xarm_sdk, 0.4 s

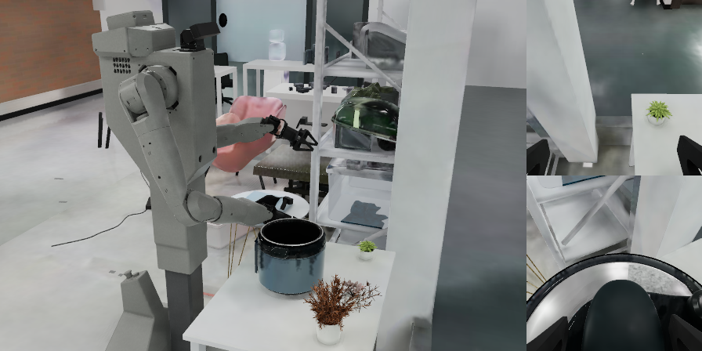R 396 292 109, 40 75 -53, 88 -48 0, 72. L 447 436 435, 92 1 -39, 1 -100 -2, 89. Camera 936 -1670 1080, -31 89 -34, 95 33 0
right.set_servo_cartesian([396.2, 291.7, 108.8, -179.9, -58.3, 61.5])
right.set_gripper_position(679)
left.set_servo_cartesian([447.3, 436.5, 434.7, -176.6, -66.8, -2.8])
left.set_gripper_position(843)

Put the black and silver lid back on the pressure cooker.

right.set_servo_cartesian([396.1, 289.3, 104.4, -180.1, -57.1, 62.0])
right.set_gripper_position(715)
left.set_servo_cartesian([447.3, 436.3, 434.8, -176.4, -66.8, -3.0])
